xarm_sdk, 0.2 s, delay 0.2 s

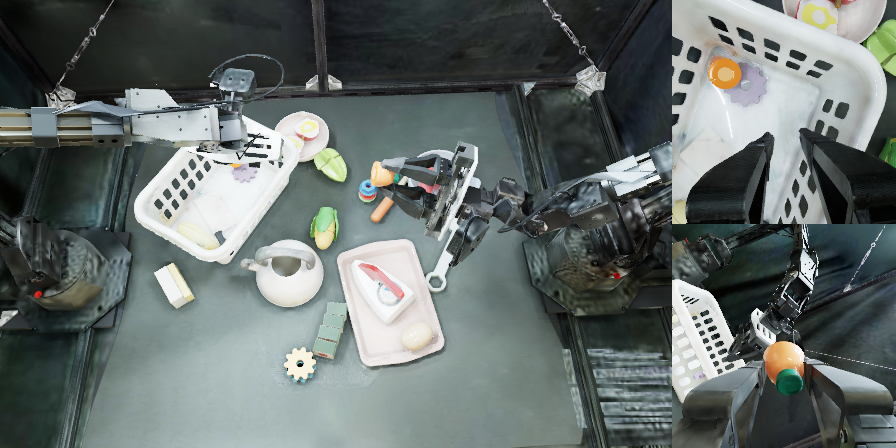R 47 -94 265, 26 96 12, 34 -21 92, 28. L 172 131 136, 42 -7 -90, -15 -99 1, 16. Camera -317 -25 862, 44 0 -90, -3 -100 -2
right.set_servo_cartesian([47.0, -94.0, 264.7, 82.5, -22.3, 167.8])
right.set_gripper_position(398)
left.set_servo_cartesian([172.0, 130.9, 136.3, 179.6, -25.2, -8.4])
left.set_gripper_position(230)

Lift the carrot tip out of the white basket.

right.set_gripper_position(102)
left.set_servo_cartesian([189.2, 154.8, 110.9, 178.9, -26.5, 6.8])
left.set_gripper_position(641)
